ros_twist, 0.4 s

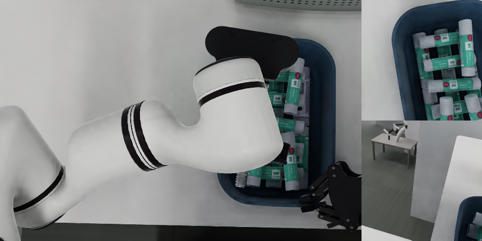R 175 -81 64, -15 81 -57, 95 28 14, 6. L 240 -9 99, 0 -5 -100, -22 -97 5, 29. Camera 140 -2 903, 18 12 -98, 2 -99 -12

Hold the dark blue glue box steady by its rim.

right_twist: {linear: {x: 0.001, y: 0.001, z: 0.000}, angular: {x: 0.00, y: 0.00, z: 0.00}}
right_gripper: {position: 0.005}
left_twist: {linear: {x: -0.001, y: -0.004, z: -0.019}, angular: {x: 0.09, y: 0.02, z: 0.10}}
left_gripper: {position: 0.029}
